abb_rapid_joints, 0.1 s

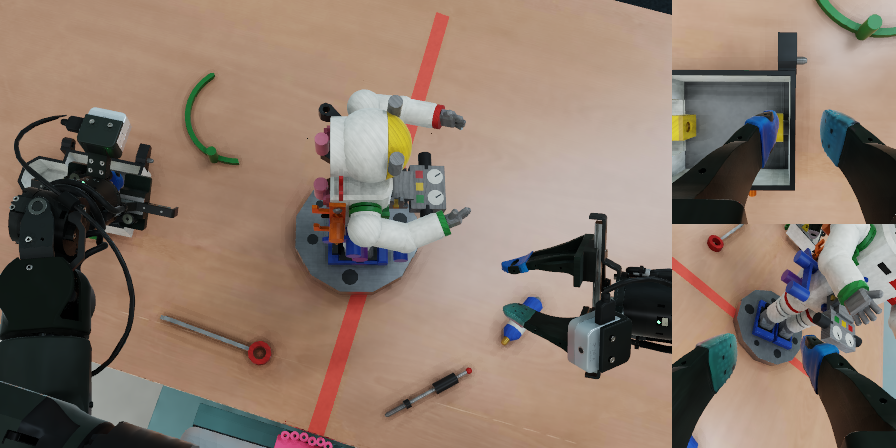R joints 47 57 -70 59 -29 20 79, 268 -160 209, -4 91 -41, 72 31 62, 39. L joints 0 -14 -21 82 -13 -18 54, 301 293 81, 54 3 -84, 7 -100 1, 25. Camera 60 -38 912, 30 9 -95, 28 -96 0
T_ROB_R: MoveAbsJ [46.7,56.5,-69.7,59.5,-29.1,19.8,79.4], vmax, fine, tool0;
T_ROB_R: g_MoveTo 38.9;
T_ROB_L: MoveAbsJ [-0.5,-14.5,-21.1,82.1,-13.0,-18.1,53.7], vmax, fine, tool0;
T_ROB_L: g_MoveTo 25.5;

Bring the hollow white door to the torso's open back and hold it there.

T_ROB_R: g_MoveTo 40.0;
T_ROB_L: MoveAbsJ [-0.7,-14.6,-20.9,81.5,-12.7,-18.0,53.5], vmax, fine, tool0;
T_ROB_L: g_MoveTo 23.6;
